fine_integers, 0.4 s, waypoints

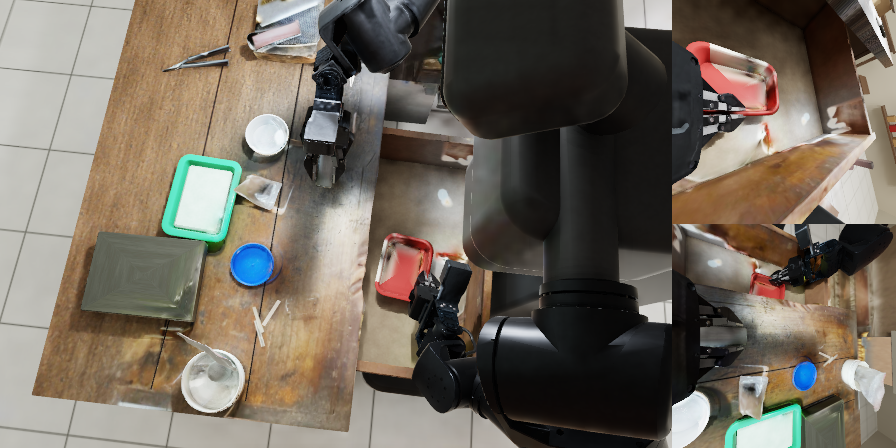R 263 -106 58, 1 50 -87, 100 -2 0, 31. L 34 37 -140, 4 -67 -75, -98 13 -16, 6. Camera 203 248 948, 3 -28 -96, -99 -11 0
26315,-10645,5842,-19491,-19075,-5173,3083,3353,3700,-14035,16546,-19976,7965,593

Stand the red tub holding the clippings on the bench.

26314,-10644,5845,-19485,-19062,-5190,0,6627,754,-6174,17134,-19148,7274,0
